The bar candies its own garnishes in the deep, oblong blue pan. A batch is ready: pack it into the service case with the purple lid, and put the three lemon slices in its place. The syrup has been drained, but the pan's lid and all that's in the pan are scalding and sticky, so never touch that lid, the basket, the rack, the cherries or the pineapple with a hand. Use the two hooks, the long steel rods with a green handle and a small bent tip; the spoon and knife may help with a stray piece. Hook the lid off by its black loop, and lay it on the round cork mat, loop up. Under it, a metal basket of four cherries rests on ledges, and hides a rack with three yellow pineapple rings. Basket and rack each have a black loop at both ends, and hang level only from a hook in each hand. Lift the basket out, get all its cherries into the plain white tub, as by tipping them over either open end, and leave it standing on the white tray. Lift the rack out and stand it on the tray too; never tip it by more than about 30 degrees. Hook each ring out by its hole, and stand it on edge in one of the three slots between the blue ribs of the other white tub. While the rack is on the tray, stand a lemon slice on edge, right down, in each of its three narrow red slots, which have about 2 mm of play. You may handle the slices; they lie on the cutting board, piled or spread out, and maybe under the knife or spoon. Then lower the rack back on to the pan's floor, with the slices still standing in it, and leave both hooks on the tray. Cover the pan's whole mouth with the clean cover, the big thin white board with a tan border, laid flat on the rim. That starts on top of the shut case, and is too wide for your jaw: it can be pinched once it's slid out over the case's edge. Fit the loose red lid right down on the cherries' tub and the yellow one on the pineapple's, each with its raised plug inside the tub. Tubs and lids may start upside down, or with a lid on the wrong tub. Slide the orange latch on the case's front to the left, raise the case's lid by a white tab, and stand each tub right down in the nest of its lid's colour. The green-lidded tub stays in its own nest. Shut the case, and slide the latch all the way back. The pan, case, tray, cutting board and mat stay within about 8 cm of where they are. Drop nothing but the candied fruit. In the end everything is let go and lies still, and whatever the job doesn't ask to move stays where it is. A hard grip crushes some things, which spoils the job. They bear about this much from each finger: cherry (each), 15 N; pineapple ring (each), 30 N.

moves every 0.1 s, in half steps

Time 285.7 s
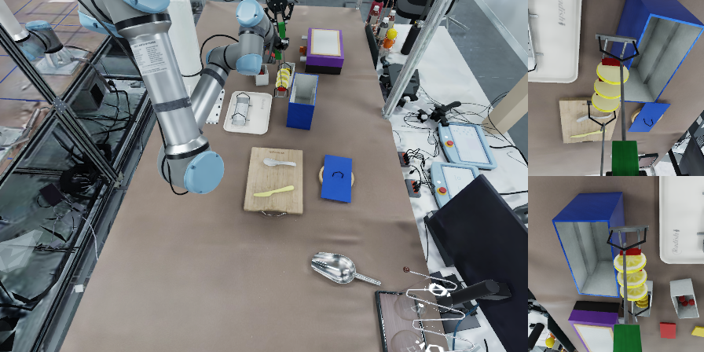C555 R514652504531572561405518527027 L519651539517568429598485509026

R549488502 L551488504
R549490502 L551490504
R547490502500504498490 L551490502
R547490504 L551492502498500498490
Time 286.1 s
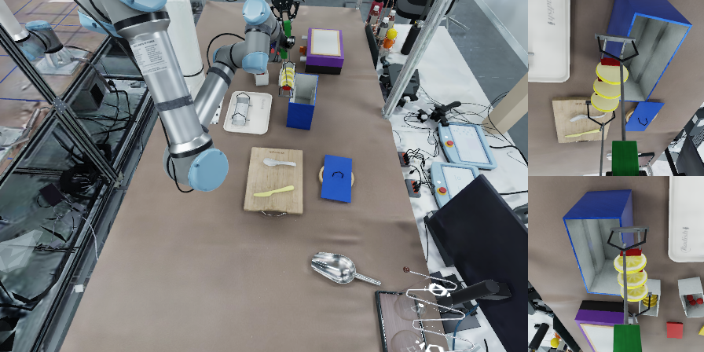C555 R520651504532572561406518529027 L525650539518568429598484509026

R547490504 L551492502
R549490504 L549492502
R547490504500502498490 L549492502
R537492503 L537494503
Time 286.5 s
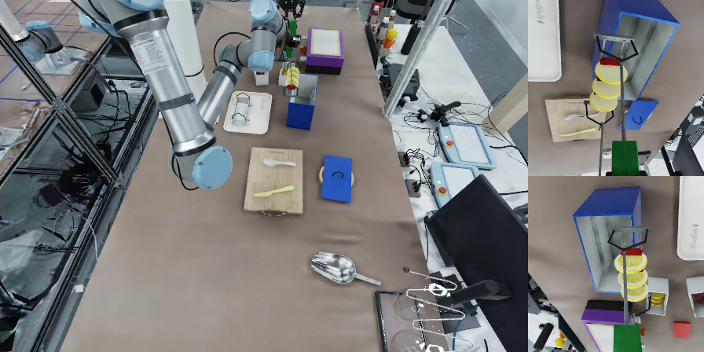C555 R525650505533572560406519530027 L531649540518567428598484509026

R534494502 L534496502500500498490
R532496502 L532498502
R532496502500502498490 L534498502
R531498502 L534498502
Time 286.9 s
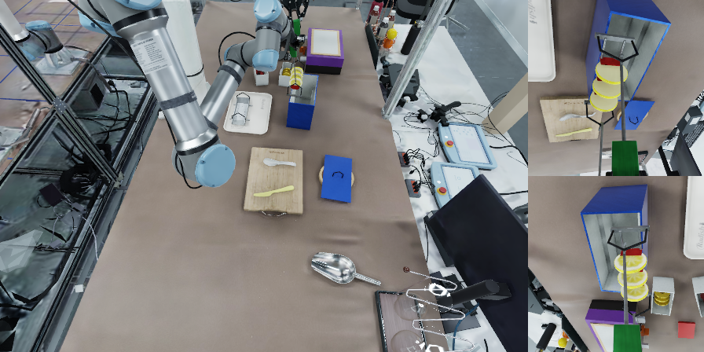C555 R528650505534572560406519530027 L534649540518567428598483509026

R531498502 L532498502
R529498502 L531498502
R524496501 L524498501
R522498501502502498490 L522500501
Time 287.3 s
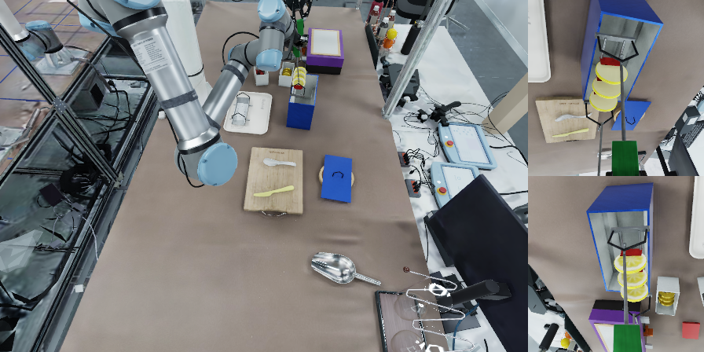C555 R532650505535572560407519530027 L538649540518567428598483509026

R520498501 L520500501500500498490
R518500502 L518502502
R518500502 L518502502
R516500502 L516502500
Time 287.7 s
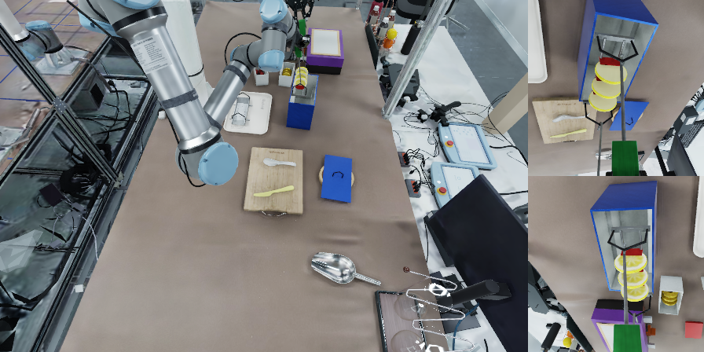C555 R534650505535572560407520531027 L540649540519567428598483509026

R516498500 L516502500
R514498500 L514500500
R512498500 L514500500
R512498500 L512500500
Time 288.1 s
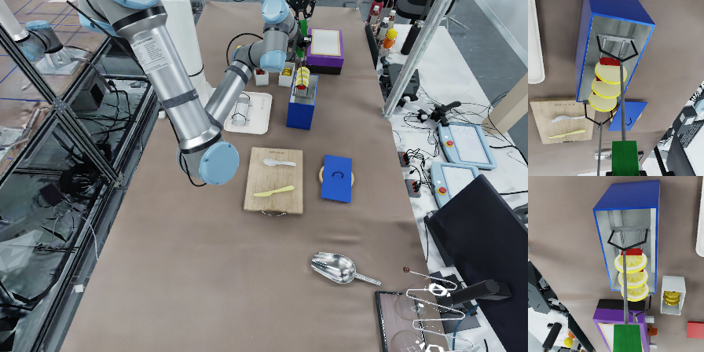C555 R535650506535572560407520531027 L541649540519567428598482509026

R512498500 L512500500
R510498501500502498490 L510500501
R510498501 L510500501
R510498501 L510500501
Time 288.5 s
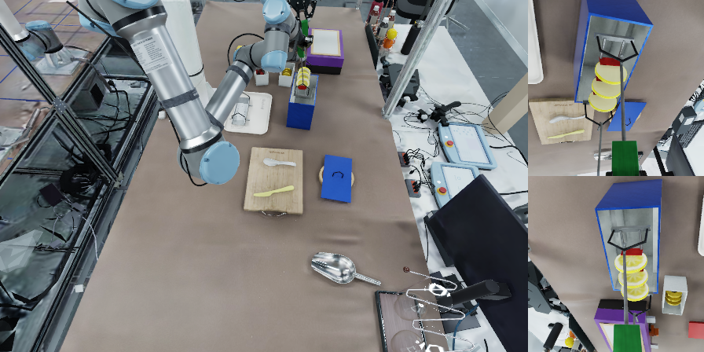C555 R536650506536572560407520531027 L543650540519567428598482509026

R510500501 L510500501
R510500501 L510500501
R510500501 L510500501
R510498501 L510500501
